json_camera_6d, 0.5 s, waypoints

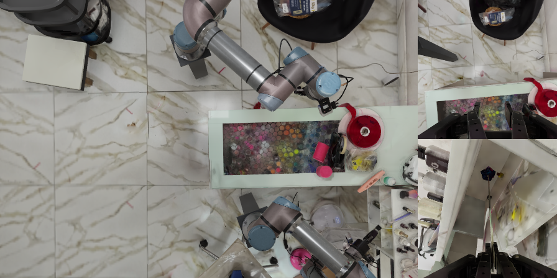R 865 456 2052, 73 -65 22, 6 39 92, 6. L 388 -178 1564, 4 -1 100, 100 8 -4, 43. Camera 1981, -4 1 -100
{"right": {"position": [0.865, 0.456, 2.052], "rotation": [0.680, 0.658, -0.324, 0.064, 0.387, 0.920], "gripper": 0.006}, "left": {"position": [0.388, -0.178, 1.564], "rotation": [0.075, -0.997, -0.014, 0.997, 0.075, -0.036], "gripper": 0.043}}

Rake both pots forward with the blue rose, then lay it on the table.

{"right": {"position": [0.888, 0.451, 2.055], "rotation": [0.669, 0.669, -0.324, 0.068, 0.379, 0.923], "gripper": 0.000}, "left": {"position": [0.388, -0.178, 1.564], "rotation": [0.075, -0.997, -0.014, 0.996, 0.075, -0.036], "gripper": 0.044}}
